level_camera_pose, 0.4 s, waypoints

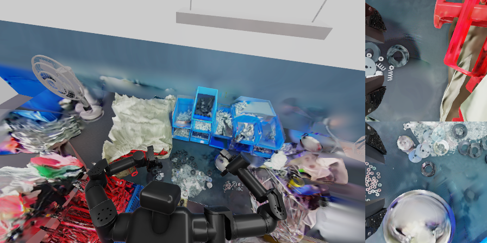R 370 1075 424, -11 99 13, 77 0 63, 58. L -197 1175 473, 0 100 0, 94 0 33, 55. Camera 1234, 2 75 66, 100 -3 0
R593769356489599513577500563058 L451794368500600500594500533055

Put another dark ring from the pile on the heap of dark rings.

R593769356489599513577500563057 L449797368500600500594500533056
